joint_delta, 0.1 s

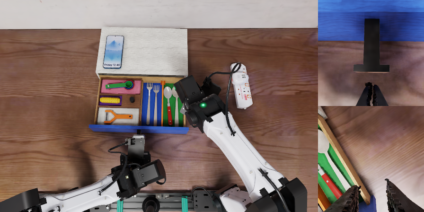R joints 26 86 67 -56 19 53, 308 -169 150, 35 -21 -91, -51 -86 0, 27. L joints -71 80 33 -25 -35 -62, 182 50 52, 63 -3 -77, -4 -100 0, 0. Camera 75 -21 866, 32 -1 -95, -1 -100 1

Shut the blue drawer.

R500496497502506501501 L495501498498493495500
